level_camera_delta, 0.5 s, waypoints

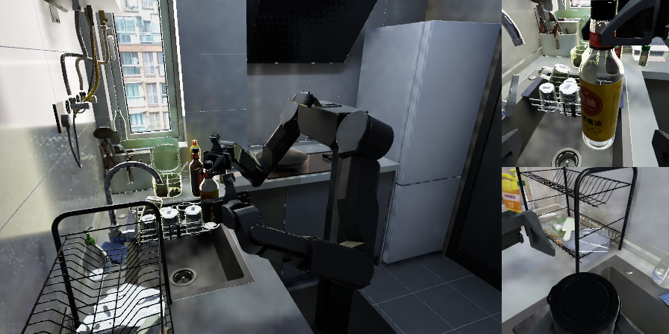R -148 363 937, -35 23 -91, -93 0 36, 29. L -98 409 819, -49 12 86, 87 1 49, 99. Base. Camera 649, 0 34 94, 100 0 0

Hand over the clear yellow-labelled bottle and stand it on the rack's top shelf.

R498498470499491499471 L498503504501502499499 B500500500
